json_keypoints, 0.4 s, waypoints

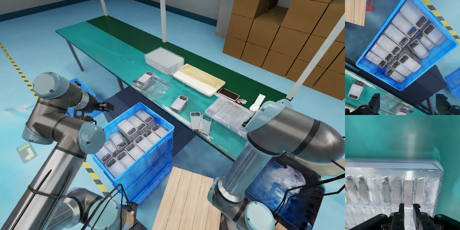R 574 -444 69, 30 31 -90, -76 65 -3, 18. L 373 361 416, 49 -1 -87, 2 100 0, 88. Camera -118 20 960, 65 3 -76, 3 -100 -1
{"right": {"points": [537.7, -480.9, 177.9, 588.0, -456.5, 70.1, 559.6, -432.0, 68.9]}, "left": {"points": [313.6, 362.6, 520.6, 373.5, 415.2, 416.1, 371.8, 307.6, 416.3]}}

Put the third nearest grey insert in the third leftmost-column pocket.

{"right": {"points": [528.9, -490.9, 160.7, 579.8, -466.8, 53.1, 551.2, -442.2, 51.7]}}
